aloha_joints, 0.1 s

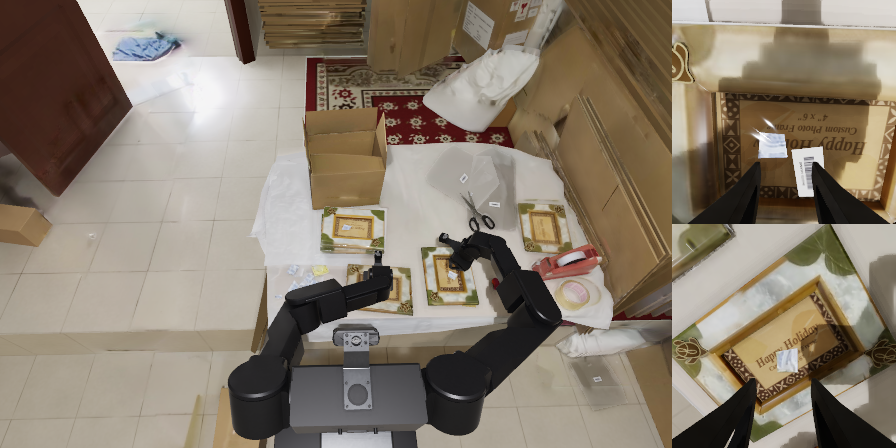R joints -58 51 66 -57 -60 49 59, 500 -393 103, 12 17 -98, 82 -58 0, 40. L joints 50 10 -81 63 59 68 -66, 445 -112 33, 20 -1 -98, -6 -100 0, 36. Camera -151 50 1344, 55 -1 -83, -2 -100 0
[0.872, 0.171, -1.416, 1.100, 1.037, 1.179, -1.150, 0.36, -1.012, 0.889, 1.159, -0.992, -1.040, 0.864, 1.026, 0.40]

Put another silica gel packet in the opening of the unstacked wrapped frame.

[0.954, 0.117, -1.455, 1.243, 1.027, 1.253, -1.230, 0.37, -1.012, 0.889, 1.159, -0.992, -1.040, 0.864, 1.026, 0.40]
